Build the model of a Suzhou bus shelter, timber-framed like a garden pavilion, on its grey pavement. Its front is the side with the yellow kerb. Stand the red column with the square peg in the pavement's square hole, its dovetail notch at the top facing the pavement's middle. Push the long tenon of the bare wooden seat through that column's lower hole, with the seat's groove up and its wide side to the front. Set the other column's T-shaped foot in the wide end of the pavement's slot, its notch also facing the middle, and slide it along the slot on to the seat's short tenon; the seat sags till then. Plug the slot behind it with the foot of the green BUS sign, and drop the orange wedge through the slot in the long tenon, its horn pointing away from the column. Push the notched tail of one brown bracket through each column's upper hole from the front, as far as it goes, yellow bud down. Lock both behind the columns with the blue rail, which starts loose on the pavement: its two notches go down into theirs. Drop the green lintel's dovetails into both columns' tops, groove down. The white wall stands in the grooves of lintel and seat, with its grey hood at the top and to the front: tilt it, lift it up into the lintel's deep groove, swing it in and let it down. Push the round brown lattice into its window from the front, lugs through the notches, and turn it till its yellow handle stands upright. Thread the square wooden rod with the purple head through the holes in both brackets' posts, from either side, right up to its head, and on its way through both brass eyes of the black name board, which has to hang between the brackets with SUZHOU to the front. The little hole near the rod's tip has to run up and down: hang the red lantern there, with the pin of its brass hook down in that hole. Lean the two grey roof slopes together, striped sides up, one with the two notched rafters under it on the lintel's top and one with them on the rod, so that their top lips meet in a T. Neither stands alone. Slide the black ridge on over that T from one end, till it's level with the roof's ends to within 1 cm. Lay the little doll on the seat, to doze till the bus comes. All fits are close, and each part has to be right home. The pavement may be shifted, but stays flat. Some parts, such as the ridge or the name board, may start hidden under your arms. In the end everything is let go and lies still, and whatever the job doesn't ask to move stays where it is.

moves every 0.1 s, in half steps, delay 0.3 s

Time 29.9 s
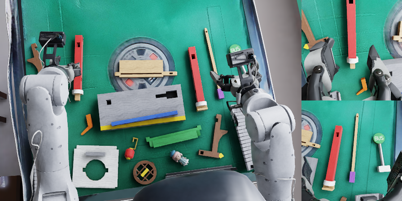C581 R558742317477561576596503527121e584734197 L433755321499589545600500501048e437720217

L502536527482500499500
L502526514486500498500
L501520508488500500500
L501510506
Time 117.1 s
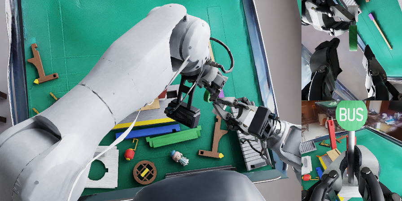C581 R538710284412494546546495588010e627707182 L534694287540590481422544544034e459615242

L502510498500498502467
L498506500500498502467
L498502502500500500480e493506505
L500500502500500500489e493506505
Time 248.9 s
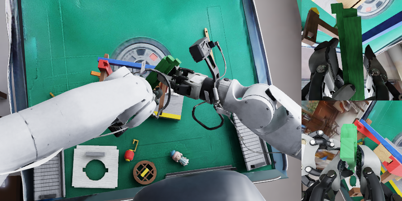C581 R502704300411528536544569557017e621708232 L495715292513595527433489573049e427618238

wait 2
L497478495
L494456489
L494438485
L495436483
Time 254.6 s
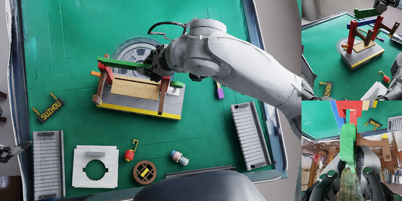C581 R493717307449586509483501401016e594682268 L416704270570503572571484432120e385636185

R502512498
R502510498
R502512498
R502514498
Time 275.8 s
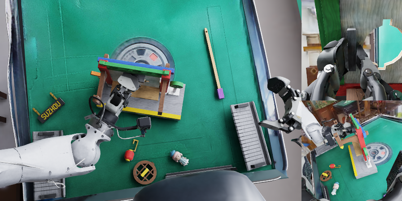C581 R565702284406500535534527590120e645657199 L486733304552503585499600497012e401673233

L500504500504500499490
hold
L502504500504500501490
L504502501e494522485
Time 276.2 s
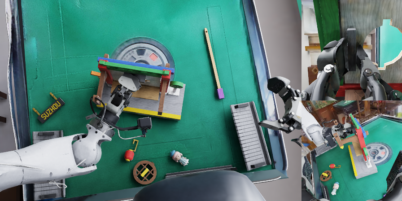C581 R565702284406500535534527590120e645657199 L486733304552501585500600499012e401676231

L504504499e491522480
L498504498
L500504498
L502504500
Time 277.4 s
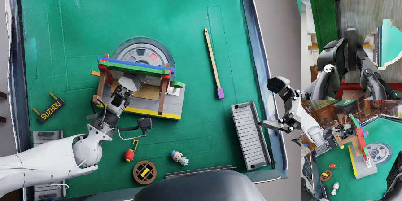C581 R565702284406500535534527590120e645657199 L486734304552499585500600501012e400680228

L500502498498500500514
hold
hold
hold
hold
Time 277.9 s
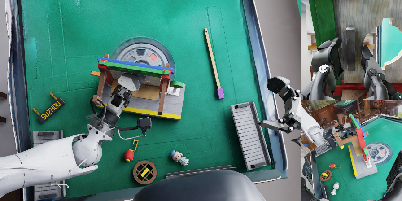C581 R565702284406500535534527590120e645657199 L486734304552500585500600500028e399680227

L492498485
L484498473
L480502472
L484502475
L487502478e484508471
L491502482e486510473
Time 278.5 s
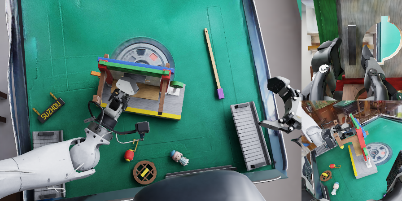C581 R565702284406500535534527590120e645657199 L484734301553499585500600501028e397680225

L492502487
L494502487
L492502487
L492502485
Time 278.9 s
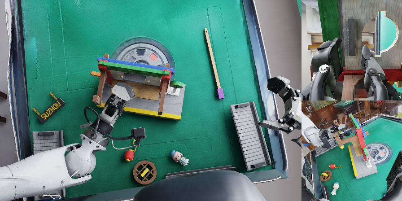C581 R565702284406500535534527590120e645657199 L482734297552500585500600500028e395680221

L496502489
L499502496e496506489
Le498506489
hold
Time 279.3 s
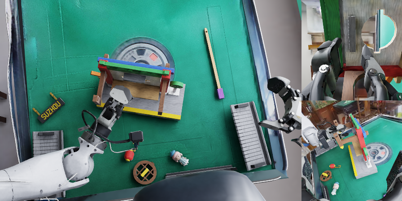C581 R565702284406500535534527590120e645657199 L481734295552500585500600500028e394680219

hold
hold
L495496483499508508500
L487490467498514514500
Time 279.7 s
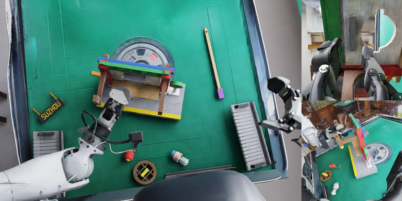C581 R565702284406500535534527590120e645657199 L480734295552500585500600500028e392679217

L492482462494522525500
L506482461490530537500
L517476460489538543500
L523480459489542545500
L529482460490544547500
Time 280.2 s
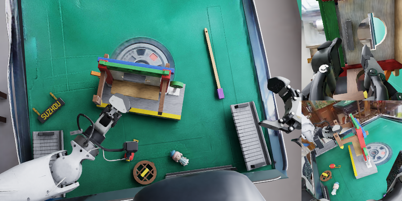C581 R565702284406500535534527590120e645657199 L480733287565516575480598496028e388671211

L531486458490544547500
L535490459490544547500e505472519
L537494459490544547500e517474545
L540500456488546547500
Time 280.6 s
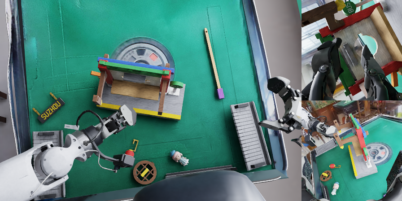C581 R565702284406500535534527590120e645657199 L486733276573549548446584497028e386661209

L540506454488548549500
L538512455490548549500
L534518455490548549500
L530528452488546549500
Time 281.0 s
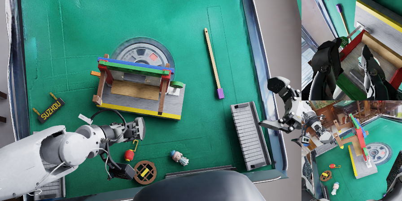C581 R565702284406500535534527590120e645657199 L493736264558580515419556515028e394652223

L526536450488546551500e617468600
L521548445488548551500
L519556444488548549500
L505572444488542547500
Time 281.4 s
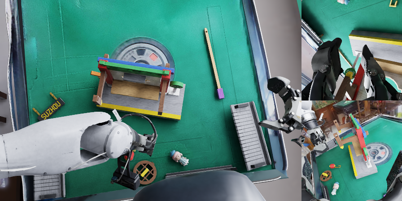C581 R565702284406500535534527590120e645657199 L497742255530595493412530535028e411646240

L497582445491540543500
L488580451493528531500
L484572461494518521500
L482558475496510513500e552524506
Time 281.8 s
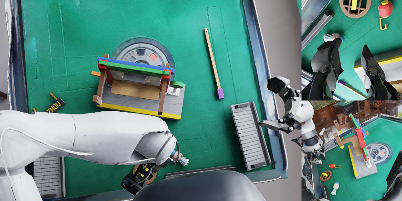C581 R565702284406500535534527590120e645657199 L499755243493598481421506561028e437646254

L487546482497506506500e534516503
L493524495
L496508497
hold
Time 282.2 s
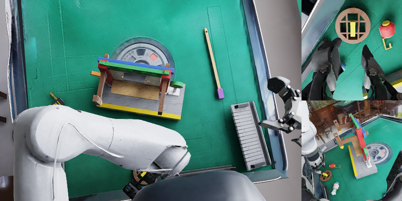C581 R565702284406500535534527590120e645657199 L496767237482596480426500568028e451651257

hold
L496522497
L493540493502500498500
L491536490
L493528491
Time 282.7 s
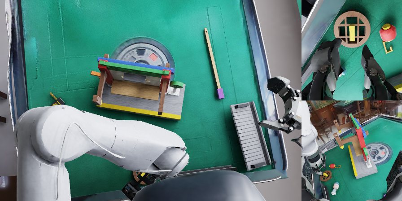C581 R565702284406500535534527590120e645657199 L496770237482596480426500568028e452653257

L495526495
L495524495
L496516497
L498514498e512500500
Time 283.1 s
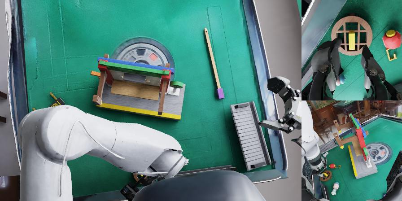C581 R565702284406500535534527590120e645657199 L494776235482596480426500568028e452657257

L498514498e512500500
L496514501
L498514502
L499516496
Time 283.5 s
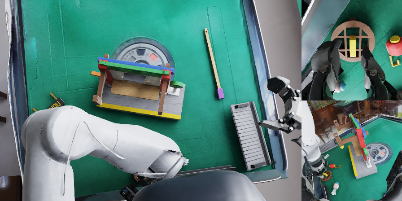C581 R565702284406500535534527590120e645657199 L494779234482596480426501568028e453659257

L500510498500500498472
L500504500500500500472
L500502500500500500484
L500500500500500500492
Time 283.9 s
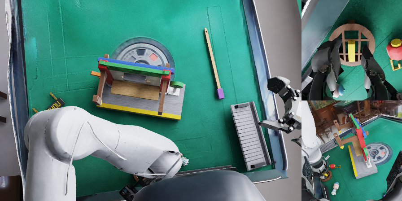C581 R565702284406500535534527590120e645657199 L493781234483596480426501568017e454660257

L500500500500500500492
L500500500500500500492
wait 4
L500476500
L500450500
L506444501495488493492
L512452498488476486492
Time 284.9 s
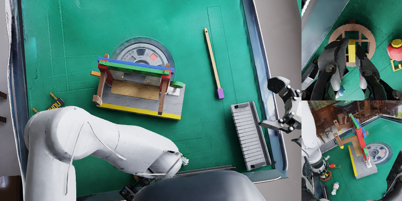C581 R565702284406500535534527590120e645657199 L493779233482596480426501568010e451658257

L521458493479464480492
L528460490471458477492
L537460486465452478492
L543456487461448479492
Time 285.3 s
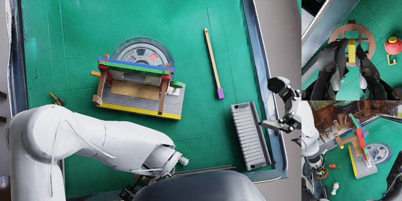C581 R565702284406500535534527590120e645657199 L496770232494595469417513555010e443656256

L551450484457448481492
L553448484454450482492
L559444485452452482492
L561442486450454482492
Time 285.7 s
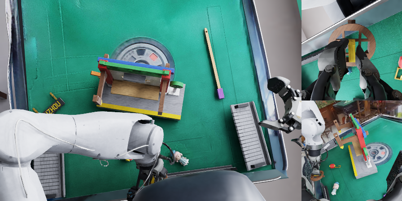C581 R565702284406500535534527590120e645657199 L504760229523582447408536515010e429660253

L561442488448456481492
L560440490448456481492
L558440493449458479492
L552442494447460477492
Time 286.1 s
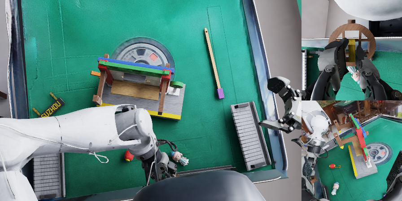C581 R565702284406500535534527590120e645657199 L517748225552554434416544470010e421669248

L543444499445460475492
L536448502445462475492
L523454510448462473492
L512456514448462473492e473566443
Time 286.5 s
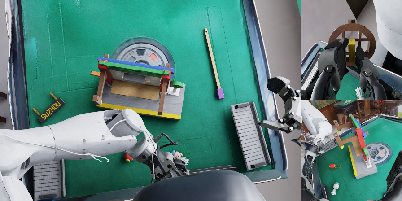C581 R565702284406500535534527590120e645657199 L529734224580514442441535427010e415682241

L496466522446462473492e472564435
L488468526446462469492
L472480536448462471492
L463488543448460473492
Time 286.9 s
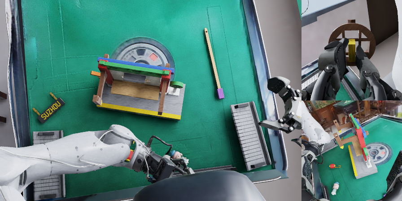C581 R565702284406500535534527590120e645657199 L530725228592478468469511405010e410693230

L451498551447458475492
L443504553449460476492
L433514562451458476492
L428520567451456476492e489530431
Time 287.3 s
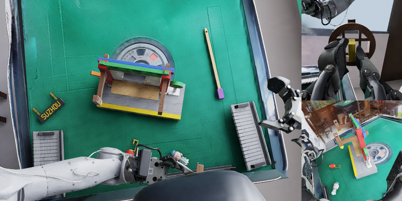C581 R565702284406500535534527590120e645657199 L522721238588454508497477403010e406701218

L426528571451456476492e493530430
L423532575452454474492
L425540577454454474492
L427544577454454474492
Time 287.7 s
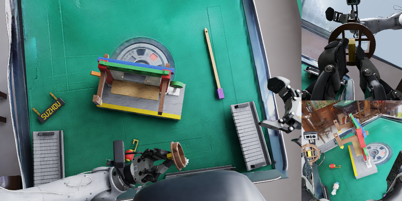C581 R565702284406500535534527590120e645657199 L507725253570450552518443420010e404706207

L432546582454454472492e520532455
L440544583456454471492e528536454
L450544581458456469492
L463542579462460470492
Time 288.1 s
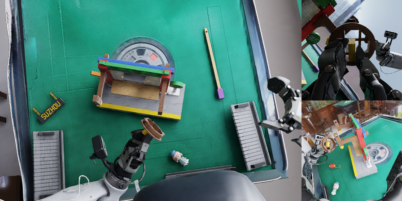C581 R565702284406500535534527590120e645657199 L494734268542461582527419448010e407711201

L478534571470466473492
L485528564476470474492e553536486
L497518546483480479492e548532481
L499514532486486486492
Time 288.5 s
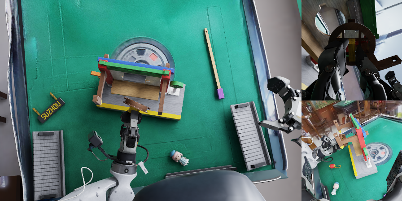C581 R565702284406500535534527590120e645657199 L485743286506484598517403483010e415718196

L501512529488488488492
L505508529490488486492
L505508529492488487492
L505508531492488489492e539516498
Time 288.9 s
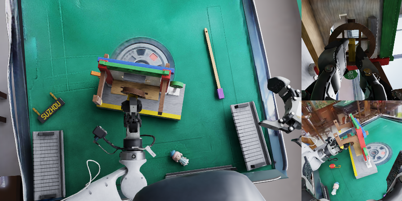C581 R565702284406500535534527590120e645657199 L485747293494494600507400495010e423723196

L503502521495494493492e525512494
L499502506
hold
hold
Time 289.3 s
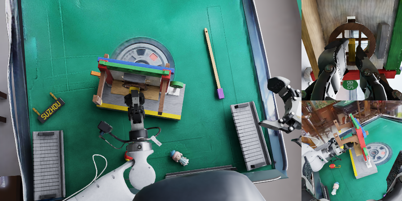C581 R565702284406500535534527590120e645657199 L486748298488499599500400499010e427725196

hold
L499500504
L501498508
L502498512
L502496512
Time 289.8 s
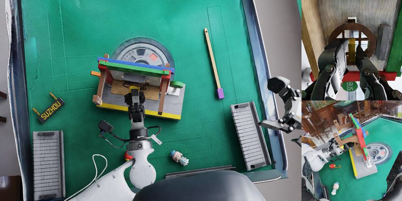C581 R565702284406500535534527590120e645657199 L486748298488500599500400500010e428725196

L502496512
L502496512
L502496512
L502498512
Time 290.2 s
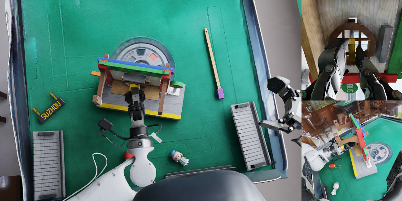C581 R565702284406500535534527590120e645657199 L486748300488500599500400500010e429725197

L503498509
L501498506
L501498504
L501498504
